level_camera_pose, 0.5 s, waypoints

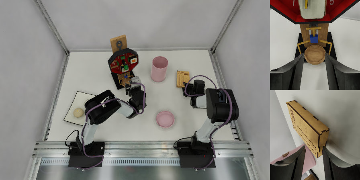R 307 936 556, 11 60 79, -8 80 -59, 31. L -60 844 527, -37 1 93, 93 2 37, 40. Camera 970, -3 87 49, 100 3 0
R577734389511560579492580441031 L485711382463501593593502537040

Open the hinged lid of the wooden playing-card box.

R577730390511557581493582444030 L485711382463501593593502536040
